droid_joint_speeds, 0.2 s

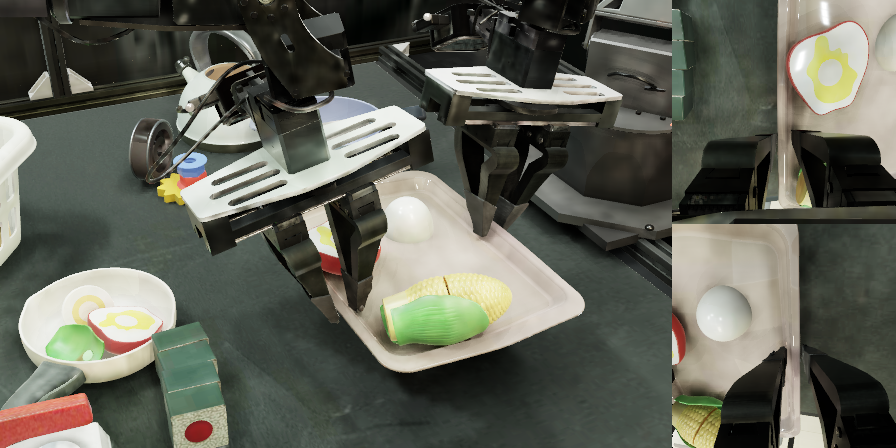R joints 33 -21 48 -9 53 126, -117 -242 97, 1 20 -98, 2 -98 -20, 9. L joints -17 45 -42 4 77 -109, -160 -100 95, -1 -22 -98, 5 -97 22, 11. Camera -588 90 446, 78 -34 -53, -40 -92 0

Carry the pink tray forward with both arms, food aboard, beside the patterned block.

[0.44, 0.19, -0.16, -0.11, 0.11, 0.66, 1.00, -0.11, 0.28, -0.53, -0.02, 0.25, 0.08, 1.00]
